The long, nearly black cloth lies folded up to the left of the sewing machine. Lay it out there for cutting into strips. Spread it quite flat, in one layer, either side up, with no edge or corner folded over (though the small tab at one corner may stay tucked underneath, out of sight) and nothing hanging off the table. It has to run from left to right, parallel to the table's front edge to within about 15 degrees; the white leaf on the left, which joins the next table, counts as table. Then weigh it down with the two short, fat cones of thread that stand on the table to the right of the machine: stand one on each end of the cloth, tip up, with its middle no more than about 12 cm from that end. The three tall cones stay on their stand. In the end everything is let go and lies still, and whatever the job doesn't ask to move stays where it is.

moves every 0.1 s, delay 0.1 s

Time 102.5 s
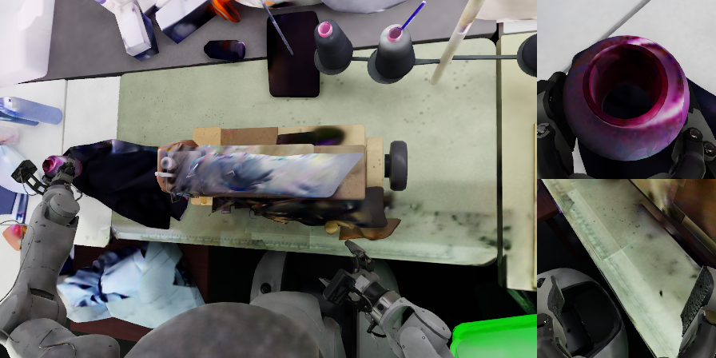C572 R475714218425541552557500582109e553644126 L251721282441555560571500570086e326641190

L492509507500496500490
L493507505500497500490
L494505504
L496503502500499500490
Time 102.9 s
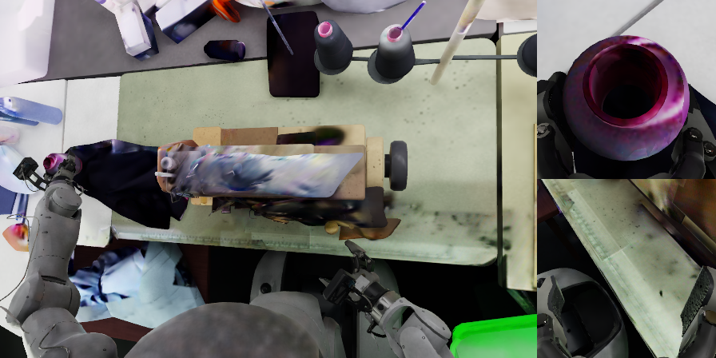C572 R475714218425541552557500582109e553644126 L249724283440555558569500572086e329645194

L498503501
L499505501
L500506500
L500505500
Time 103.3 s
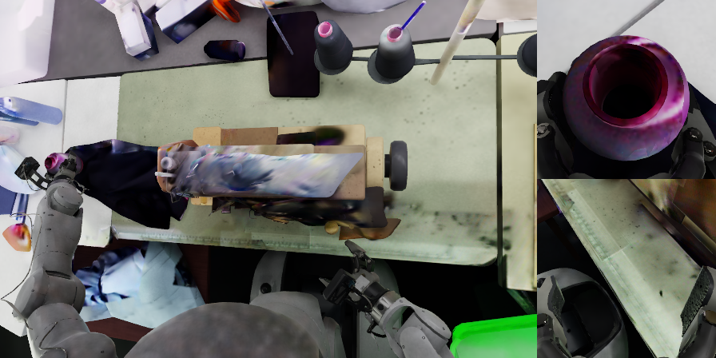C572 R475714218425541552557500582109e553644126 L248726283439555558569499573086e331647197

L499505500
L499503501
L500502500
hold
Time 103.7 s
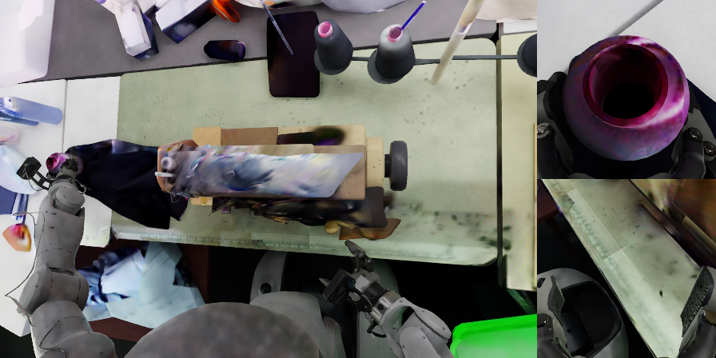C572 R475714218425541552557500582109e553644126 L248726284439554558569499573086e332648198

hold
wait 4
L500501500499500500523
L500501500500500500523
L500501500500499500520
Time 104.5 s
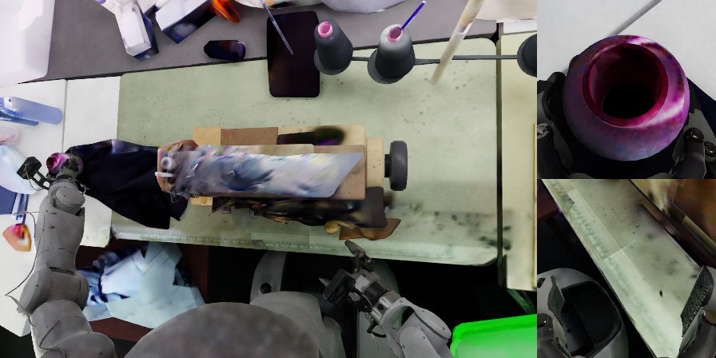C572 R475714218425541552557500582109e553644126 L248727284439555557569500573106e332648199

hold
hold
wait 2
L504496496
L508492492
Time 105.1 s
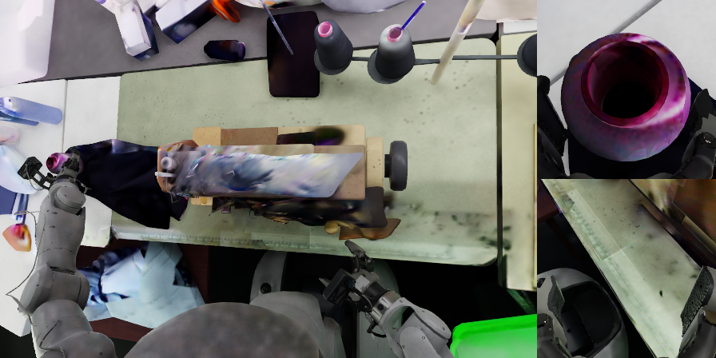C572 R475714218425541552557500582109e553644126 L249726284439555557568499574108e331646196

L513487485
L517484481
L519482480
L519480480
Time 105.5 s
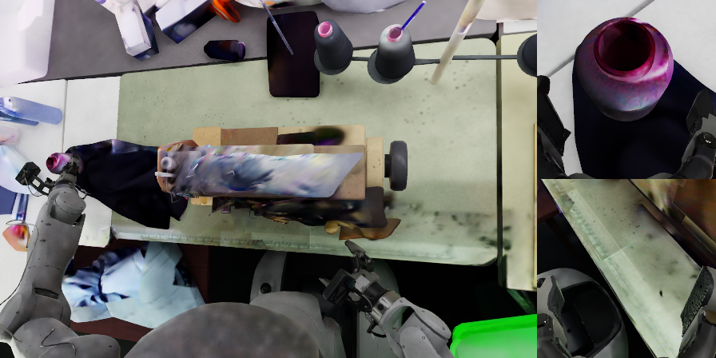C572 R475714218425541552557500582109e553644126 L255720277438554557567499574108e324636186

L519468481
L519458481
L517455484498503501500
L512474489497503502500
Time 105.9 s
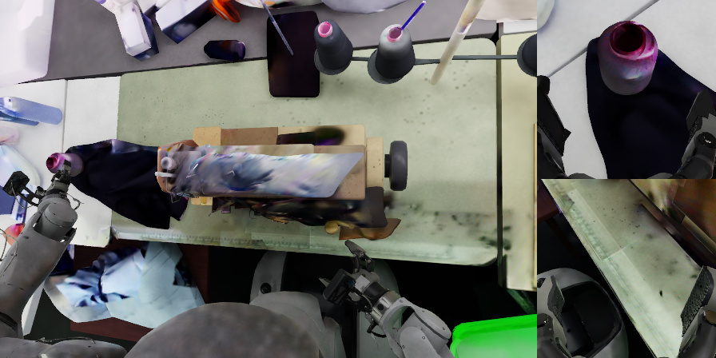C572 R475714218425541552557500582109e553644126 L263702271439554558568497574108e320610185

L510474485495502503500
L508484488
L500488497
L500501498
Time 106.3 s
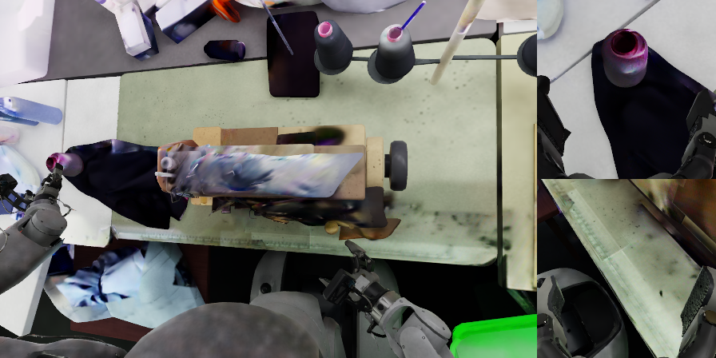C572 R475714218425541552557500582109e553644126 L265697268439555557568500573108e322595193

hold
hold
hold
hold
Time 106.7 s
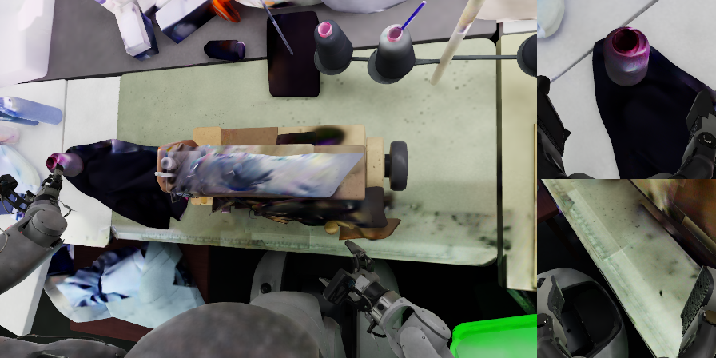C572 R475714218425541552557500582109e553644126 L265697268439555557568500573108e322595193

hold
hold
hold
hold
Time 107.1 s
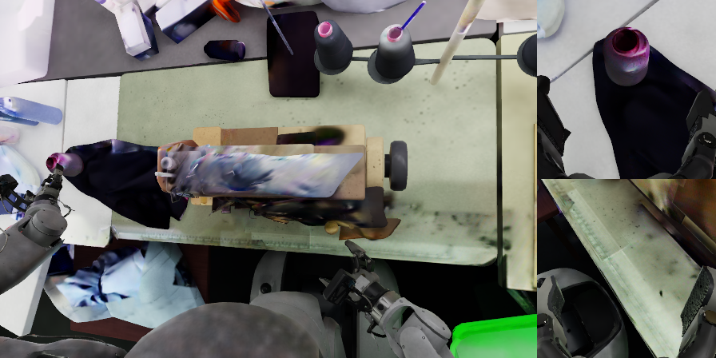C572 R475714218425541552557500582109e553644126 L265697268439555557568500573108e322595193

hold
hold
hold
hold
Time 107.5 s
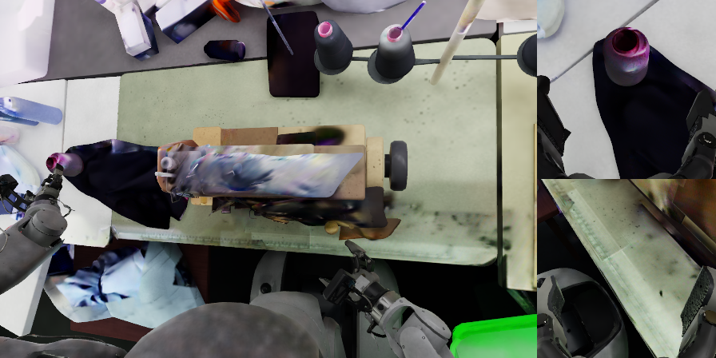C572 R475714218425541552557500582109e553644126 L265697268439555557568500573108e322595193

done
